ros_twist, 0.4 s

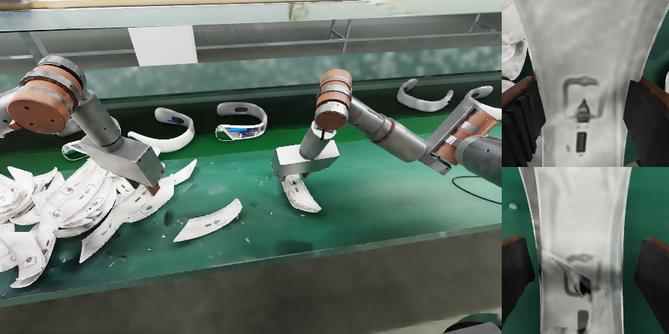R 604 -219 49, 41 0 -91, 3 -100 1, 60. L 570 164 114, 15 -10 -98, -55 -84 0, 44. Base. Head -10 43. Camera 149 -15 532, 72 -13 -68, -18 -98 0

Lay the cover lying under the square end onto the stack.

right_twist: {linear: {x: -0.002, y: -0.003, z: -0.002}, angular: {x: -0.01, y: 0.01, z: 0.00}}
right_gripper: {position: 0.072}
left_twist: {linear: {x: 0.000, y: 0.000, z: 0.000}, angular: {x: 0.00, y: 0.00, z: 0.00}}
left_gripper: {position: 0.041}
cmd_vel: {linear: {x: 0.000, y: 0.000}, angular: {z: 0.000}}
head: {pan: 0.00, tilt: 0.00}
